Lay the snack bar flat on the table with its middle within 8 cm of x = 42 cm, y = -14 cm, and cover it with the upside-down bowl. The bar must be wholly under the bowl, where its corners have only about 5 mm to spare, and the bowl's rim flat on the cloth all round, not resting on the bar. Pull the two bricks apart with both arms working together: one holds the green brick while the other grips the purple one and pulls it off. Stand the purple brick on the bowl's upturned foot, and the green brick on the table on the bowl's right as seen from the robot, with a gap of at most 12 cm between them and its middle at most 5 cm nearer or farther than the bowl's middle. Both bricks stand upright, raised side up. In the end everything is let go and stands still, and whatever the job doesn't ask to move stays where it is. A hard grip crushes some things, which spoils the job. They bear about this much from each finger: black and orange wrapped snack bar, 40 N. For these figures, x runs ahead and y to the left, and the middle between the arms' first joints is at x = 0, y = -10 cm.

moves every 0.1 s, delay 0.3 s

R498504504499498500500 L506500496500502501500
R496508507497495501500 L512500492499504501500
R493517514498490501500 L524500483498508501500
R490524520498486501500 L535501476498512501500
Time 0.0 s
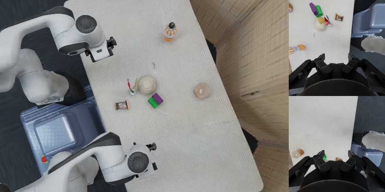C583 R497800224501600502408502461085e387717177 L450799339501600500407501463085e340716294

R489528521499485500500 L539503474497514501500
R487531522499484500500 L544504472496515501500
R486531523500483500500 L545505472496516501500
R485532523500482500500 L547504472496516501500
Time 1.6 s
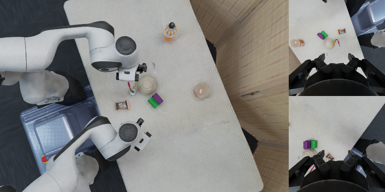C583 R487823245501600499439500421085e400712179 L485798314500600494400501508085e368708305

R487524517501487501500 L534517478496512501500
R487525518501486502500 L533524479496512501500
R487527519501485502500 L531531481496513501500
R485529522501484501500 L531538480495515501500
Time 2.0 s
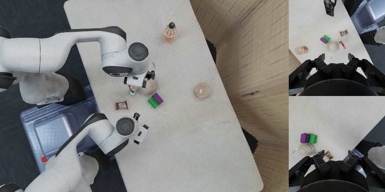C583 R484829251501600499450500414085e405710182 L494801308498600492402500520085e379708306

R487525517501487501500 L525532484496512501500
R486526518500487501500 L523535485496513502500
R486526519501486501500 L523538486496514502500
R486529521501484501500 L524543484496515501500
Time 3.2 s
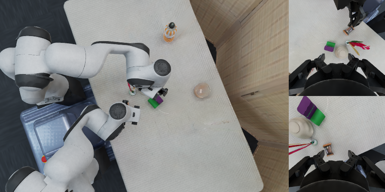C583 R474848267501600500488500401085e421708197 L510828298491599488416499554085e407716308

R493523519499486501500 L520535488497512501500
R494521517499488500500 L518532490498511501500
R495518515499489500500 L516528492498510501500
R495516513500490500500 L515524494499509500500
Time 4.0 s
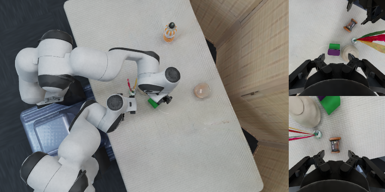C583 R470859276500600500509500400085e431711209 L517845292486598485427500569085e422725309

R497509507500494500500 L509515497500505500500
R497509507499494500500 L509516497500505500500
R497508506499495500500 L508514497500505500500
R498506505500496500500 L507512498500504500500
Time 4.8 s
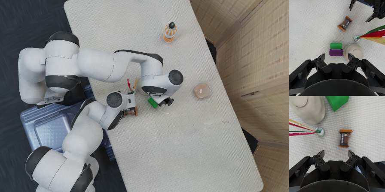C583 R468862279500600500515500401085e434712214 L520850291484598486431500573085e426728309

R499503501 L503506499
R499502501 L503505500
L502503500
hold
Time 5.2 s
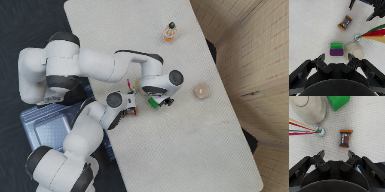C583 R468863279500600500517500401085e434712214 L520851291484598486433500574085e427729309

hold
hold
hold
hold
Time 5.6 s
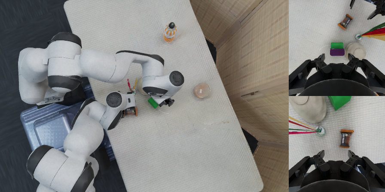C583 R468863279500600500518500402085e434713215 L521852291484598486433500575085e428730309

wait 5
L498506499500500500491
L497513499500500500491
L495524497500500500493
L493534496
L493533496
L494528497
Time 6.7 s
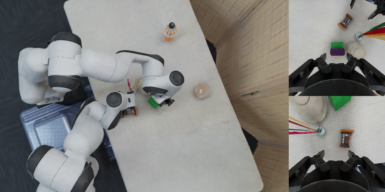C583 R468863279500600500518500402085e434713215 L521853291485598486433500574076e428730309

L496517498
L498508499
L499503499
hold
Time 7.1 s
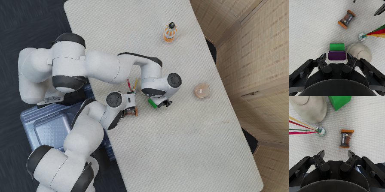C583 R468863279500600500518500402085e434713215 L519861290484598485433500574076e431733309

L499501500501500500460
L499501500501500500460
L499501500501500500460
L499501500501500500460
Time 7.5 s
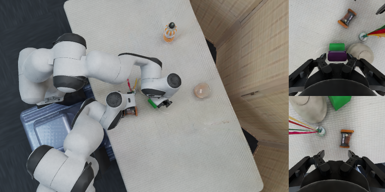C583 R468863279500600500518500402085e434713215 L519862289484598485433500574074e432733309

L498501500501499500460
L498501500501499500460
L498501500501499500460
L498501500
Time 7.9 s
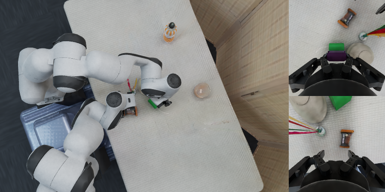C583 R468863279500600500518500402085e434713215 L519862289485598486434500575059e431733309

L498501500
L498501500
L498496500
L499490501
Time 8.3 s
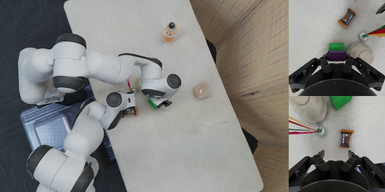C583 R468863279500600500518500402085e434713215 L519862289485598486434500575059e431733309

L499479501
L499468501
R507500496499501500500 L500465501
R513500492499502500500 L498466501
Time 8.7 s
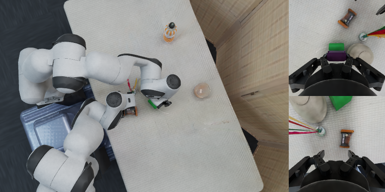C583 R468863279500600500518500402085e434713215 L519862289485598487433500574059e431733309

R526502484499504500500 L496471505499499502490
R537505478500505500500 L495476509499497503490
R539506476500504500500 L495480510499497503490
R531516480 L496474520498493503490
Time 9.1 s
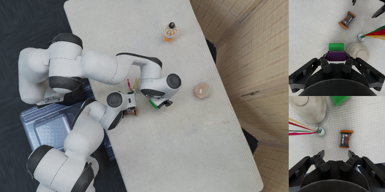C583 R469863279500600500517500401085e435713214 L520856289487598487433501574059e428730308

R520525487 L496467528498489502490
R511529493 L496465529498489502490
R506528497 L495463533497487502490
R505523499 L494463535497486502490
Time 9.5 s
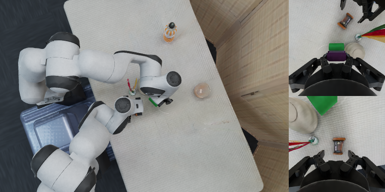C583 R478864273500600500512500401085e437713214 L520852293487598488430500572059e426728309

R506518500 L494465536496485502490
R507512501 L494470540496485502490
R507508502 L494476542496485502490
R507506502 L494480542496485502490
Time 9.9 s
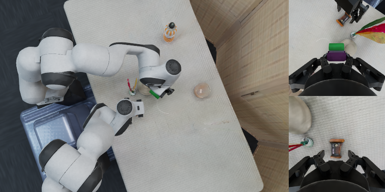C583 R479870271500600500512500401085e442715217 L520845304489599487422499562059e422725312

R506505502 L494488541496485502490
R505505501 L495494541496485502490
R503504500 L496499539496485502490
R502503500 L498505538496485501490
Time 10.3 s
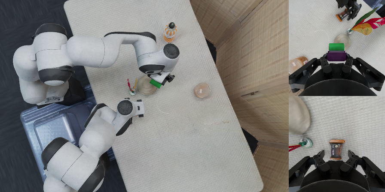C583 R479872271500600500513500401085e443716219 L519840318491599486413500550059e419723315

L500511538496484501490
L503515534496485500490
L506519532496486499490
L507521530496487499490
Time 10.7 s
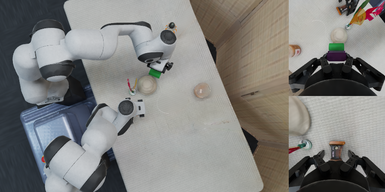C583 R480873271500600500513500401085e445717220 L517841332492598484407498536059e419723318

R500499499500500500460 L508517523496489499490
R499499499500500500460 L509512517496492499490
R499499500500500500460 L510504509497495499490
R499499500500500500460 L512499503497497498490
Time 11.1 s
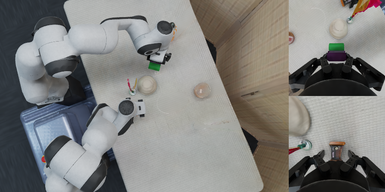C583 R481873271500600500513500401083e445717220 L515848342494598483403498523059e421725322

R499499500500500500460 L513495500497498498490
R499499500500500500460 L512495500497498498490
R498501500500500500460 L512495499497498499490
R498501500499500500460 L511495499497498499490
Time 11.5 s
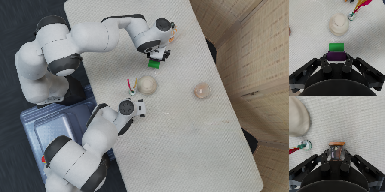C583 R481873271500600500512500401048e445717220 L515851346495598482402498519059e422727323

R498501500500500500460 L510496500497499499490
R498501500 L506498500
R498494500 L502500499
R498487500
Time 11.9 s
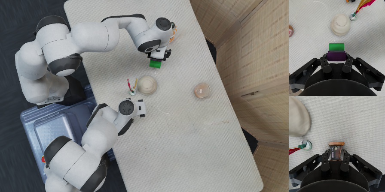C583 R481873271500600500513500401045e445717220 L517850346496598482402500517059e422727323

R498481500 L498500498
R498476499 L498499499
R498474497 L499498499
R497475496
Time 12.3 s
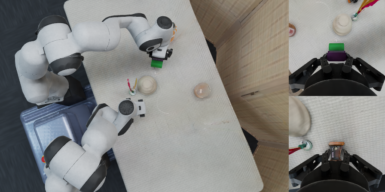C583 R481872272501600501513500401045e444717219 L518850346497598480401500516059e423728324

R497477495
R496480494
R495482493
R495483493
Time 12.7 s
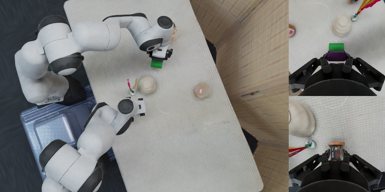C583 R482868273501600501513501401045e441715217 L518850346496598480401500517059e423728324

R495483493
R496486493
R496488493
R496491493
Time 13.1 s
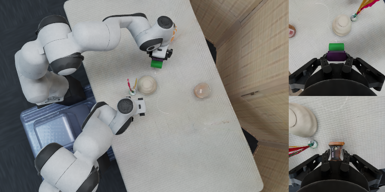C583 R481864273502600501512501401045e439714214 L518850346496598480402500517059e423728324

R496492493
R496493494
R496493494
R497493495
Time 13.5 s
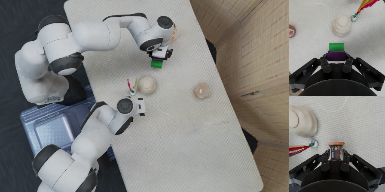C583 R481863273502600501511501401045e438713213 L518850346496598480402500517059e423728324

R498494496
R499497498
hold
hold
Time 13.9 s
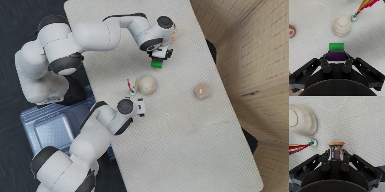C583 R481862272500600500512500401045e436712212 L518850346496598480402500517059e423728324

R500502501
R500502501
R501502501
R501502501
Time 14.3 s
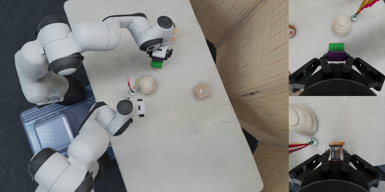C583 R480861271500600500513500401045e435712211 L518850346496598480402500517059e423728324

R501502501
R501502501
R501502501
R501502501
R501502501
R501501502
R501501502
R501500502
R501500502
R502500502
R508500502500503500490
R513501501500505500490
R527503500500511500490
R538505498499516500490
R536505497499516500490
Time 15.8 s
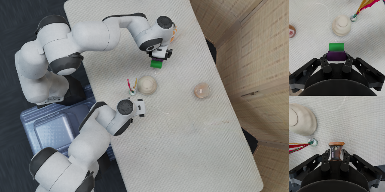C583 R481861271500600500512500401045e436712211 L518849345496598480402500517059e423728324

R540509497499517501490
R541511497498519501490
R534511498498517501490
R530515499498514501490
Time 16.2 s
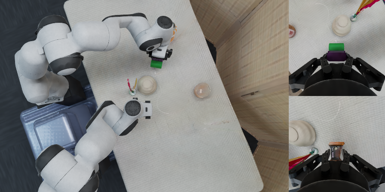C583 R490862271501600502500502400045e440714213 L518849345496598480402500517059e423728324

R526519499498512501490
R518520499498509501490
R512520500499506501490
R506517501499504500490
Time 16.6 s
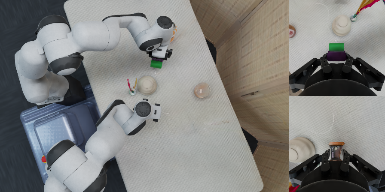C583 R501865270501600501485501401045e447717216 L518849345496598480402500517059e423728324

R504514502
R503509502
R503505501
R503501501500502498540
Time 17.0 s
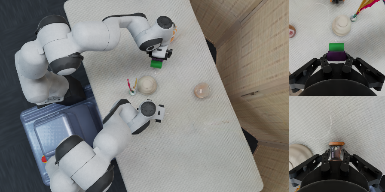C583 R504870270499600500481500402045e452720219 L518849345496598480402500517059e423728324

R502500501500502498540
R502499501500502498540
R502499501500502498533
R502492501500501499524
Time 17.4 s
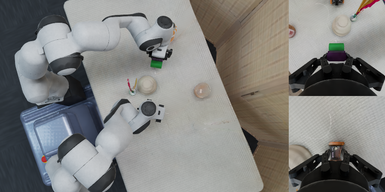C583 R504872270498600500481500402048e453721220 L518849345496598480402500517059e423728324

R501484501500500499514
R500468514499502499505
R499453525499504500500
R498452536499504500500
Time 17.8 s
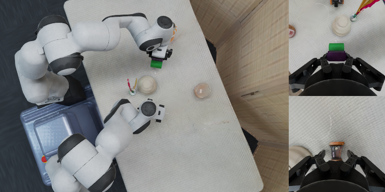C583 R505871271499600501479500402082e452720220 L518849345496598480402500517059e423728324

R497457542499504500500
R495466542498504501500
R495480543498504502500
R496490543498504502500
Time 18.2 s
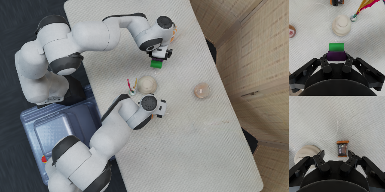C583 R507862279501600502475502403085e449718219 L518849345496598480402500517059e423728324

R498497542498504502500
R499503533497503502500
R500505528497503502500
R500504524497502502500
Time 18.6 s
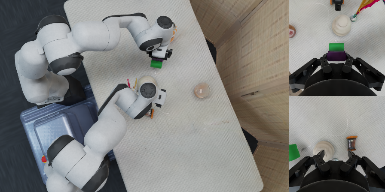C583 R506854292502600503471503404085e447718221 L518849346496598480402500517059e423728324

R500503521497502501500
R500501519497501501500
R499501516497501501500
R499500513497501501500
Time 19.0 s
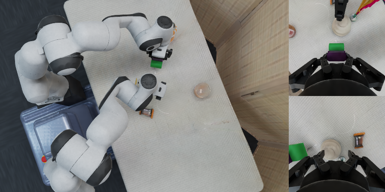C583 R506855301501600502468503405085e449721225 L518849346496598480402500517059e423728324

R498500508
R498500507
R498500507
R498500508
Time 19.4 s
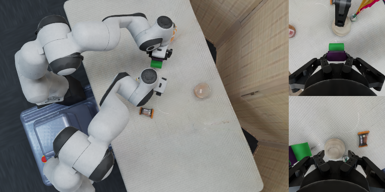C583 R506855306501600502466502406085e450723228 L518849346496598480402500517059e423728324

R497500508
R497500506
R497500503
R497500501
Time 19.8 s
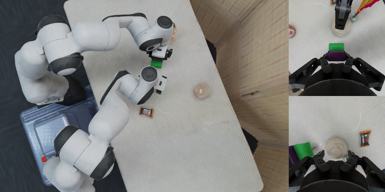C583 R507855308501600502466502406085e450724229 L518849346496598480402500517059e423728324

R497500500
R497500499
R497499500
hold
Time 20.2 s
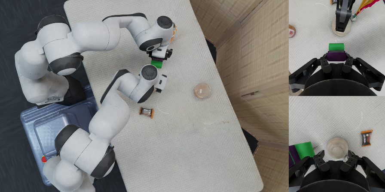C583 R507855309501600502466502406085e451725230 L518849346496598480402500517059e423728324

hold
hold
hold
hold
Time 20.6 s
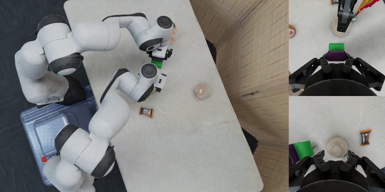C583 R506855309500600500466500406085e451725230 L518849346496598480402500517059e423728324

hold
R499506500
R496511500
R496514500
R496515501
R499511501
R500506502
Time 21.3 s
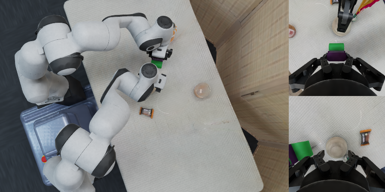C583 R505856309500600499466499406085e451725231 L518849346496598480402500517059e423728324

R501502503
R501500503503500499500
R502500503503500499500
R501500503503500499500
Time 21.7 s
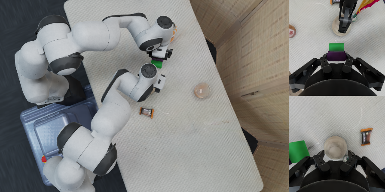C583 R504859308499600498466497406085e452726232 L518849346496598480402500517059e423728324

hold
hold
R498502499501500500460
R498502498500500500460
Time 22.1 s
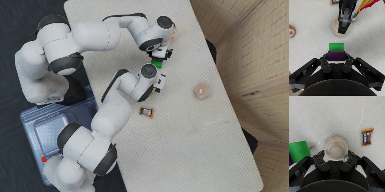C583 R505859309500600499466499406085e452726232 L518849346496598480402500517059e423728324

R498501498500500500460
R499500499500500500460
R499499499500500500460
R499502499500500500460
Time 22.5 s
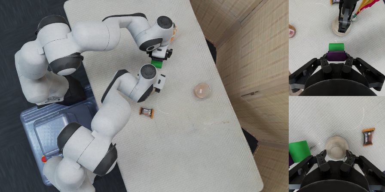C583 R505860309500600500466500406067e452726232 L518849346496598480402500517059e423728324

R498504498499500501460
R498504498499500501460
R498504498499500501460
R498504498
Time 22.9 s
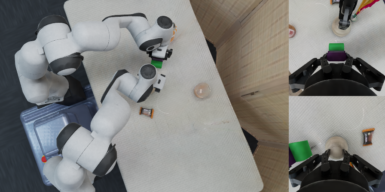C583 R505859310501600500466501406046e452726231 L518849346496598480402500517059e423728324

R499496497
R499489497499501501490
R500485494499509501490
R502480491499516501490
R504478487499522500490
R507475484499525500490
R508474483500525500490
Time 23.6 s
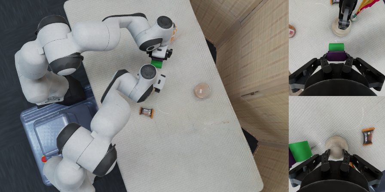C583 R505859310500600500463500407046e452726231 L518849346496598480402500517059e423728324

R507474484500523500490
R505476487500520499490
R503478488499517499490
R502480490499516500490
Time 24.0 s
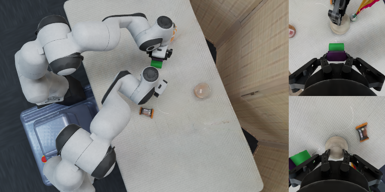C583 R507857306499600500442500418046e451725230 L518849346496598480402500517059e423728324

R502480491499515500490
R501481493500512500490
R501481494500510499490
R500481495500509499490
